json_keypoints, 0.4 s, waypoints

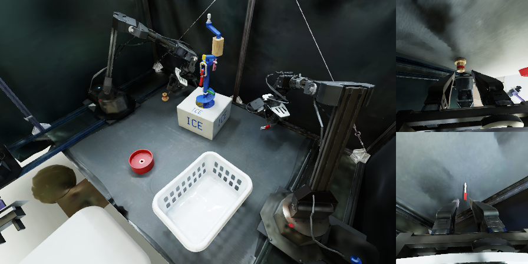R 358 -225 40, -1 0 -100, 60 80 -1, 24. L 235 300 57, -48 36 -80, -61 -79 1, 42. Camera -345 -354 654, 54 42 -73, 62 -79 0
{"right": {"points": [359.2, -224.7, 160.2, 344.5, -242.3, 40.4, 371.0, -207.2, 40.0]}, "left": {"points": [292.6, 256.6, 153.5, 216.2, 275.5, 57.7, 254.5, 324.8, 57.2]}}

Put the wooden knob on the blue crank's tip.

{"right": {"points": [359.3, -224.6, 160.4, 344.7, -242.1, 40.5, 371.1, -207.2, 40.2]}, "left": {"points": [292.2, 259.9, 146.2, 214.0, 280.9, 52.2, 252.3, 330.5, 52.4]}}
